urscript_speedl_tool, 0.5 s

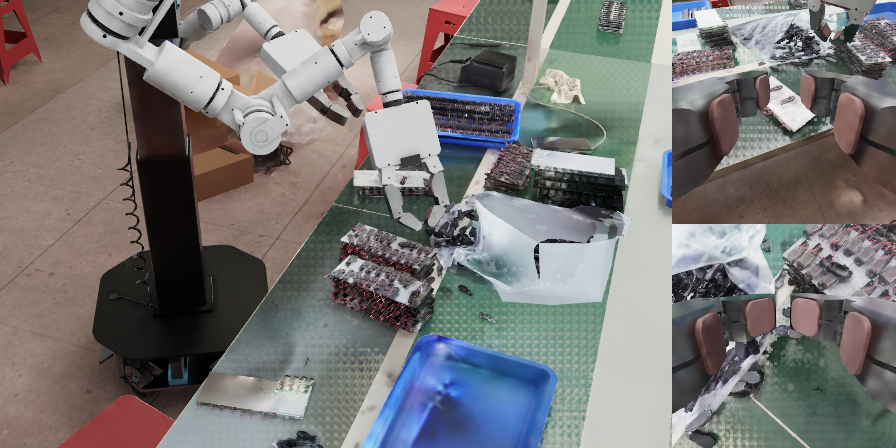R 197 1065 1546, 24 82 -52, -96 12 -24, 11. L 40 960 1901, 67 46 -59, -67 4 -74, 45. Base. Camera 1131, 0 56 83, 100 0 0

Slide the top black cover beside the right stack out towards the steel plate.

speedl(in_tool([-0.021, 0.007, 0.036, 0.06, 0.05, 0.15]), a=5) # right
rq_move(225) # right
speedl(in_tool([0.000, 0.000, 0.000, 0.00, 0.00, 0.00]), a=5) # left
rq_move(146) # left
set_base([0.000, 0.000, 0.000])
